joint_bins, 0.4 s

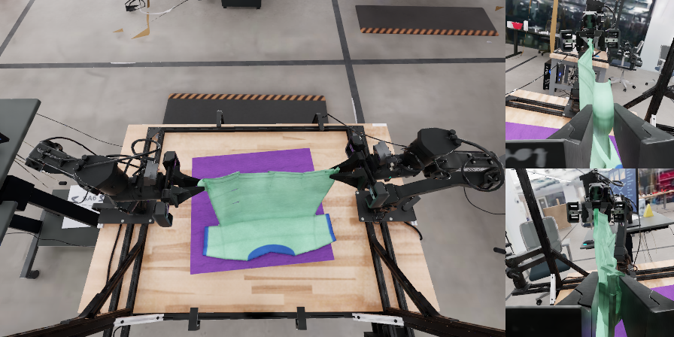R joints 6 37 50 -15 0 11, -27 -185 406, -10 99 -3, 98 9 -19, 12. L joints -23 50 53 -4 -27 -12, -55 137 405, 6 -100 -3, -98 -6 19, 12. Camera -253 8 928, 42 0 -91, -1 -100 -1

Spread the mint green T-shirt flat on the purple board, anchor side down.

93 126 119 133 97 133 0 150 120 116 130 148 123 0
